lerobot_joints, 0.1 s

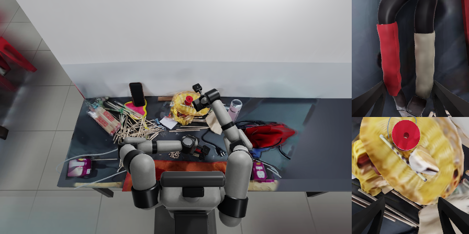R joints -27 13 -20 -100 21 88 -7, 553 -92 148, 38 20 -91, 48 -88 1, 64. L joints -39 23 -83 -109 -41 56 -72, 320 -31 15, 1 1 -100, -89 45 0, 53. Camera -145 35 1221, 50 1 -87, -1 -100 -2
{"right_j1.pos": -27.2, "right_j2.pos": 12.8, "right_j3.pos": -19.7, "right_j4.pos": -100.3, "right_j5.pos": 20.7, "right_j6.pos": 87.7, "right_j7.pos": -7.4, "right_grip.pos": 71, "left_j1.pos": -39.0, "left_j2.pos": 23.4, "left_j3.pos": -83.1, "left_j4.pos": -109.1, "left_j5.pos": -40.7, "left_j6.pos": 55.7, "left_j7.pos": -71.7, "left_grip.pos": 59}

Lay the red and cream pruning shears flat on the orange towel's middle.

{"right_j1.pos": -30.2, "right_j2.pos": 22.1, "right_j3.pos": -23.3, "right_j4.pos": -104.4, "right_j5.pos": 23.4, "right_j6.pos": 88.4, "right_j7.pos": -12.4, "right_grip.pos": 77, "left_j1.pos": -38.7, "left_j2.pos": 23.7, "left_j3.pos": -82.8, "left_j4.pos": -109.2, "left_j5.pos": -40.4, "left_j6.pos": 54.9, "left_j7.pos": -71.5, "left_grip.pos": 13}
